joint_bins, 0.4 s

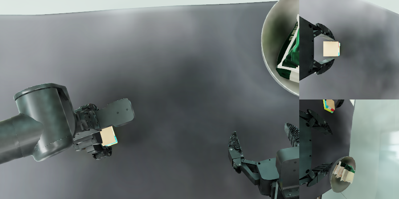R joints 59 -13 -4 -144 -9 25 -2, 268 -235 210, 81 9 -58, 13 -99 2, 105. L joints -47 44 -86 -113 43 66 -3, 291 117 63, 6 -20 -98, -96 -27 0, 76. Camera 153 6 1215, 18 -1 -98, -5 -100 0

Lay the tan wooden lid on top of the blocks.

128 128 128 128 128 128 128 255 123 140 142 100 147 149 135 187
